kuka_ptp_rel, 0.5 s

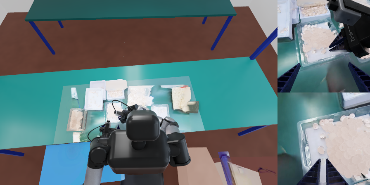R joints -48 -9 56 -71 -56 46 -121, 335 187 27, 8 70 -70, 99 -11 0, 13. L joints 49 18 -11 -142 11 27 93, 250 225 110, 82 -12 -56, -15 -99 -1, 103. Camera -128 -11 1390, 47 0 -88, -2 -100 -1

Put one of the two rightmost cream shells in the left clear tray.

R: PTP_REL {A1 -0.12, A2 0.09, A3 0.43, A4 0.56, A5 -0.41, A6 -0.62, A7 -0.18}
R: GRIP(12.2)
